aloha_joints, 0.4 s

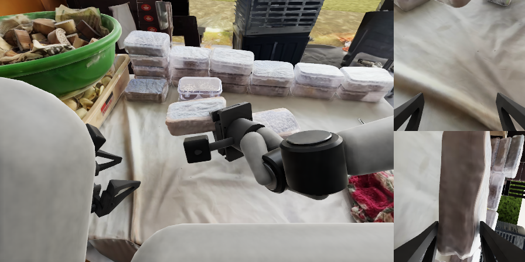R joints -71 49 -99 -149 -8 66 11, 384 21 115, 80 41 -44, 40 18 90, 44. L joints -46 127 -90 -142 41 -24 -22, 288 216 63, 56 -63 -54, -75 -67 0, 79. Torso joints 481. Base. Camera 62 60 416, 70 1 -71, 0 -100 -1
[-0.807, 2.212, -1.577, -2.476, 0.711, -0.422, -0.387, 0.88, -1.246, 0.856, -1.724, -2.600, -0.140, 1.148, 0.197, 0.49, 0.481, 0.000, 0.000, 0.000]

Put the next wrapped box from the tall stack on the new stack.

[-0.807, 2.212, -1.577, -2.476, 0.711, -0.422, -0.387, 0.89, -1.459, 1.128, -1.852, -2.605, -0.139, 0.810, 0.190, 0.00, 0.481, 0.000, 0.000, 0.000]
